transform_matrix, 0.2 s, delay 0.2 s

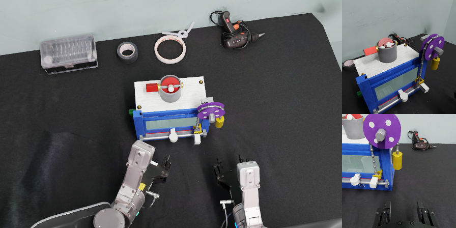R 396 -130 107, 94 1 -34, 0 -100 -1, 46. L 430 48 123, 76 -48 -44, -53 -85 0, 28. Camera 88 58 1110, 41 -6 -91, -14 -99 0
right matrix: 0.338 0.004 0.941 0.396 -0.011 -1.000 0.008 -0.130 0.941 -0.013 -0.338 0.107; gripper: 0.046
left matrix: 0.371 -0.533 0.760 0.430 -0.232 -0.846 -0.480 0.048 0.899 0.001 -0.437 0.123; gripper: 0.028

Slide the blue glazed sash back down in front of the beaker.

done
